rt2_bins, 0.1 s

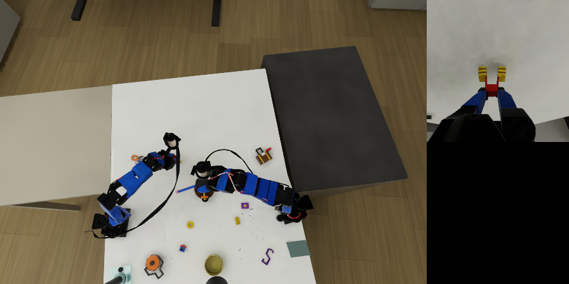R 101 -10 181, 22 63 -74, 93 -36 -3, 44. L 222 105 63, 36 -33 -87, 70 71 2, 15. Camera -25 -43 894, 33 -1 -94, -8 -100 -1

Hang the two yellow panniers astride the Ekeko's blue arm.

0 133 119 129 128 128 124 157 124 128 134 130 130 128 255
